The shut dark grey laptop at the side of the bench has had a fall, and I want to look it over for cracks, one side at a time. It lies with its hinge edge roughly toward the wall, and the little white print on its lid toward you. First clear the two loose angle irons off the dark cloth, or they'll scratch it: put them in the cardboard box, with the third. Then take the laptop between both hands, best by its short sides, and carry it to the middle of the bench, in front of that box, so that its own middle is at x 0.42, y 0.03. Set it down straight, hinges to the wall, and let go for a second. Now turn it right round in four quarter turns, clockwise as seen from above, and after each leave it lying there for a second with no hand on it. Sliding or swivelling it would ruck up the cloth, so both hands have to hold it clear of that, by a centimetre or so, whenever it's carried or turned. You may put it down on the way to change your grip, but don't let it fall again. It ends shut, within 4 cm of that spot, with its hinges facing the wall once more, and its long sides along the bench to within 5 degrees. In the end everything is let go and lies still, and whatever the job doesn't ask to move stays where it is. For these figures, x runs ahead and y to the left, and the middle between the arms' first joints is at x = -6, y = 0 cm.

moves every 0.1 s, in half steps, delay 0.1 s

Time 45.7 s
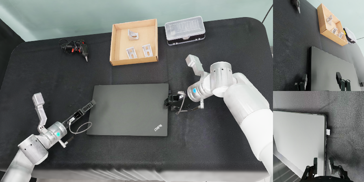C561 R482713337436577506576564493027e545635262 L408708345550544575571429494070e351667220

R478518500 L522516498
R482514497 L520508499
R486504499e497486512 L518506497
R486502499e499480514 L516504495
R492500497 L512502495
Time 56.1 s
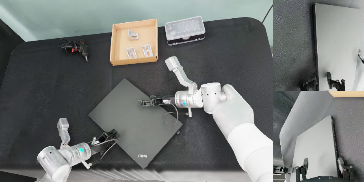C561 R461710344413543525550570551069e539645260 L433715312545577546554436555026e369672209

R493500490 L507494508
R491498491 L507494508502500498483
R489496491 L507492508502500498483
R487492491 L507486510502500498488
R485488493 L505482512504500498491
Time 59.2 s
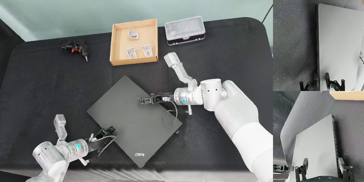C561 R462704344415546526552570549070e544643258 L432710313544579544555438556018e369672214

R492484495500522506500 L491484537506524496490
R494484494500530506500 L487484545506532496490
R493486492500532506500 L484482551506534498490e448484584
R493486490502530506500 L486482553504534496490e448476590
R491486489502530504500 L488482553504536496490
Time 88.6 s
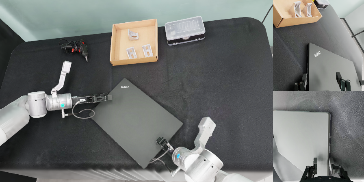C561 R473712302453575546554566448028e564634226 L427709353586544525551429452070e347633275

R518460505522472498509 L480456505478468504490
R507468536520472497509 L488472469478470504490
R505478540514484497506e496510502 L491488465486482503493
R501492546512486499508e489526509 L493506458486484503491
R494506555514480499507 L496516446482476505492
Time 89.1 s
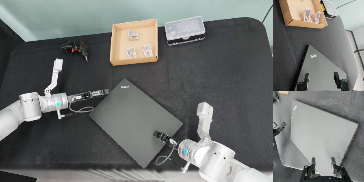C561 R473702307441566547562574473037e566629225 L426700351579550536559423475059e336629268

R496506558514482499505 L494520442482480505495
R496502560514482499509 L496516440482480503492
R495502567516478499508 L495518436480476503493
R496502558514484499505 L498518440482480503495e479510461
R496502558516484499508 L496520440482480505492e481514461
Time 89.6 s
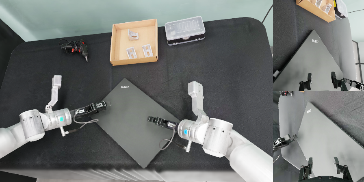C561 R470701322431559543563577496050e561637233 L428701337571557542563422498047e329628260

R493504563518478499507 L497520432480476505492
R494504555512482499505 L497520436482480503495
R494504555512484499508 L497518438482480503492
R494504561516480499508 L495518430480476505492
R496504554514482499505 L499516436482482503495
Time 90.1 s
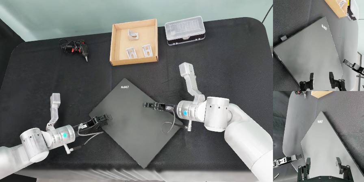C561 R467699336423551538560578518061e554642244 L429702323561564547563425521035e325631253

R498510548514484499507 L498524440482484503493e498524472
R497518542514484497506 L494528448482480505494e502530472
R497520538510486497500 L498528448482482503500
R500516528508490497500 L501524460486488503500
R505526514508490497500 L496528478488490503500
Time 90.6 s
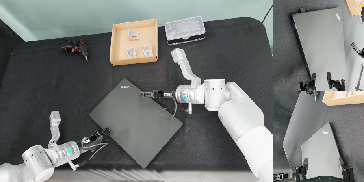C561 R464699347417545531555575537069e545643256 L430705311553570548559429539027e325635249

R508532501508490497500 L495532488488490503500
R508534495506492496500 L492534495488490505500e513530485
R508530495504494496500 L492532495490490505500e513532481
R508528497504494496500 L491530493490490503500
R508528497504494498500 L491530493490492503500
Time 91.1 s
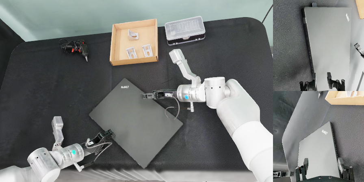C561 R464703347414543527551573546069e541643260 L431709310549574547556432548027e328640247

R508526497504494498500 L492528497490492503500
R508524497504496496500 L490526495492494505500e509522485
R508518497 L490518495494496504500e505518484
R508514497 L491516491
R508514497 L491514493
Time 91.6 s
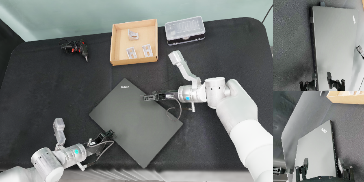C561 R464706347413542525549571551069e539644261 L431711310546576546554434553027e330644246

R508514497 L492514495
R508514497 L492514495
R506510498 L494510494
R506506500 L496508496
R504504500 L496504498
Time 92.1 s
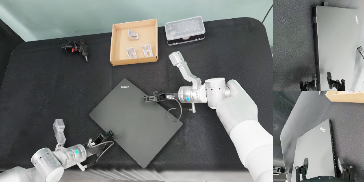C561 R464707347413543525550571550069e539644261 L430713310545577546554436554027e330644245

R504502500
hold
hold
hold
hold
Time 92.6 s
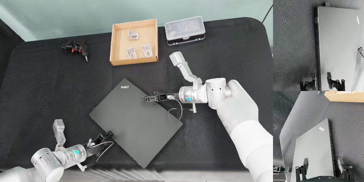C561 R465707347414543525550571550069e539644261 L430713310545577545554436555027e330644245

R489510493 L508508505
R481518485500498500500 L517516511500498500500
R479516484 L519514513
R483510487 L515508513e518524493
R487504489 L509500513e515522489
R489502489 L507498508
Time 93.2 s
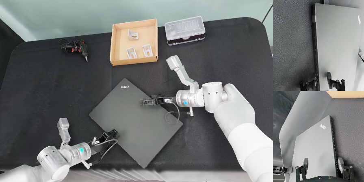C561 R462710344413543525550570551069e539645260 L433715312545577546554436555027e333648246

R493502490 L506496506
R493500488 L507494508
R493498488 L507494508502500498483
R491496491 L507492510502500498483e507514489
R489492493 L507486512504500498488e509514487
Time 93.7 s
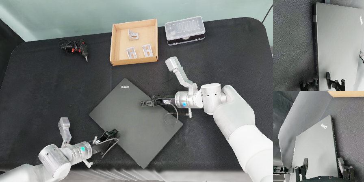C561 R462710344414544526551569551070e540645259 L433716312544578544555438556020e334649245

R487488493 L507482514504498496491
R486478495 L505472514504498496491
R486468497 L505464516504500498492
R486456499500496506500 L505454518506500498490
R484444501500496506500 L507444520508498495490e502504494
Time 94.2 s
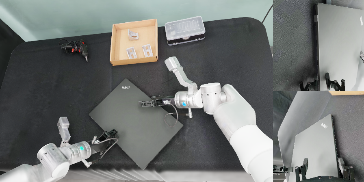C561 R462709343415546525552569550070e541644259 L433714311544579543555439557018e335650244

R484454501500498506500 L507456518508498495490e503508492
R484470501502498506500 L509472515506500496490
R484482497500498506500 L509482513
R484482497500498506500 L509482513504500496490
R484480499500498506500 L511482513506500496490
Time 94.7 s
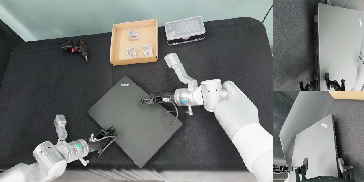C561 R462705343415546525552570549070e543643258 L432710312544579544555438556018e335651243

R484480499502498506500 L509482513506500496490
R484484497500496506500 L509484511
R484486495500496506500 L509486509
R484486495 L509486509
R482486495 L509486509
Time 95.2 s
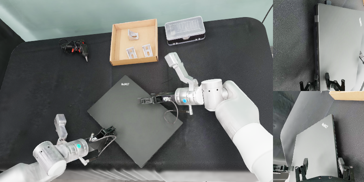C561 R462704343415546525552570550070e543643258 L433710313544578544555438556018e334650243

R482486495 L509486509
R482486495 L509486509
R482486495 L509486509
R482486495 L509486509
R482486495 L509486509
R482486495 L509486509
R482486495 L509486509
R484486497500504504500 L503486518504506498490
R488486497500512504500 L498486524504514498490
R492484495500522506500 L489486539504524498490
R493486492502528506500 L483486545504530496490
R491486491502530506500 L480484552506532496490e501494514
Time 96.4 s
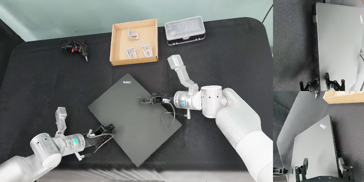C561 R463704344419546537558569542070e546644253 L431710316550578537562438548017e333648245

R491488489500532506500 L482486553504532498490e511502517
R491488489500532504500 L488488553502532496490
R491488487500530504500 L490488551502532496490
R487486489502530506500 L492484553504532496490
R487488489500532504500 L496486552502532496490e538504549
